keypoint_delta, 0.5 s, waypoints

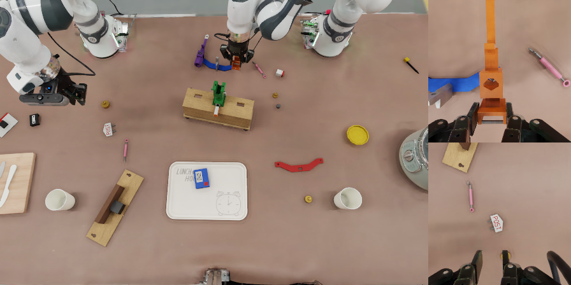R -472 787 428, 0 100 0, -100 0 0, 26. L 75 969 698, 0 100 0, 97 0 -24, 34. Camera 1050, -2 94 33, 100 2 0

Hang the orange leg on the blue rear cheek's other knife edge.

R500500500505500500496500500 L500514500466500508533500492
